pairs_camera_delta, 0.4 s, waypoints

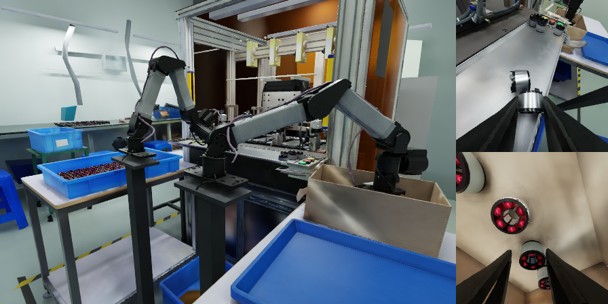R 462 195 738, -1 98 21, 94 -6 32, 48. L -12 -20 1130, 79 56 -23, -29 2 -96, 34. Camera 376, 0 -98 -21

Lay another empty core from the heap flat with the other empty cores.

R: position x=+4 y=-135 z=-27 rotation rx=+0.0 ry=+0.1 rz=-0.3 grip=+1 | L: position x=+19 y=-74 z=-30 rotation rx=+8.3 ry=+6.4 rz=+4.2 grip=-34
